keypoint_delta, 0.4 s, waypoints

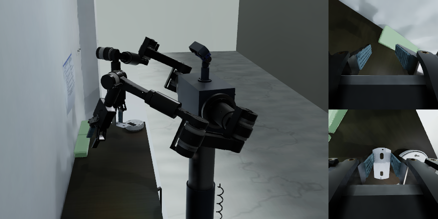R -241 730 1820, -2 100 0, 59 1 81, 39. L -321 715 1552, -41 89 18, -46 -38 80, 57. Base. Head 0 40. Camera 793, 0 34 94, 100 0 0

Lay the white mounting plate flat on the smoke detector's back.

R502489500502500503497501495 L500500500498498503502502496 B500500500 E500500
